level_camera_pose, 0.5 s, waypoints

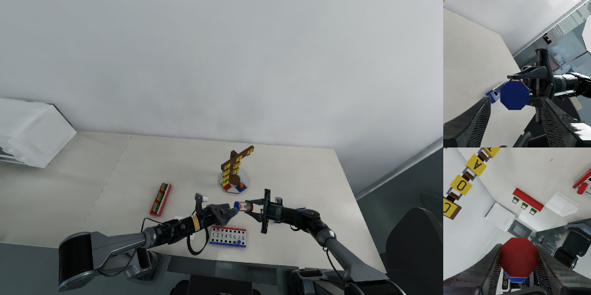R 127 703 263, -86 37 35, -10 54 -83, 37. L 49 674 242, 89 20 42, 41 -74 -52, 60. Camera 917, 2 78 63, 100 -2 0
R532676316414537535490554417037 L512668311589520542541426448060

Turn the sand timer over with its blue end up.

R532676316414537535490554417027 L518670313589519541541425447062
